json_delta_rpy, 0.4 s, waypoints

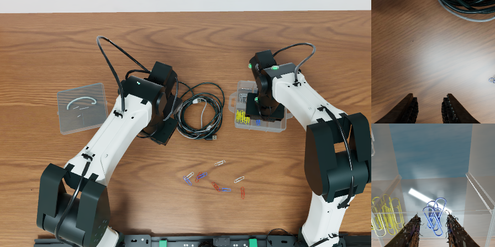R 370 -157 26, 0 0 -100, -14 -99 0, 17. L 289 134 113, -2 0 -100, -48 -88 0, 17. Camera 41 30 897, 34 3 -94, 1 -100 -3

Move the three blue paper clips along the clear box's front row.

{"right": {"position": {"x": -8.0, "y": -2.8, "z": -12.8}, "rotation": {"roll": -0.1, "pitch": 1.5, "yaw": 0.0}, "grip": 0.21}, "left": {"position": {"x": -0.2, "y": -0.1, "z": -0.3}, "grip": 0.21}}
